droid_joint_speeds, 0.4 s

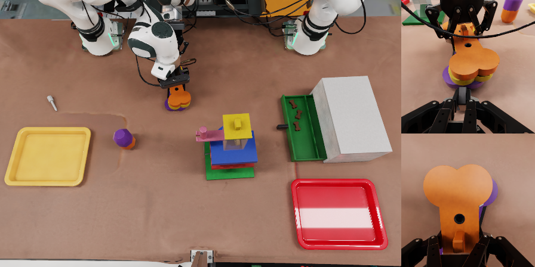R joints 12 18 41 -141 -26 153 59, 259 -125 47, 1 0 -100, 30 -95 0, 61. L joints -78 50 -23 -90 71 105 -137, 113 -130 41, 74 1 -67, 2 -100 0, 17. Camera 874 25 1039, -35 -3 -93, -1 100 -2

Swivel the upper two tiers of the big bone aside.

[-0.10, 0.03, 0.09, 0.01, -0.06, -0.03, -0.68, 0.76, 0.00, 0.00, 0.00, 0.00, 0.00, 0.00, 0.00, 1.00]
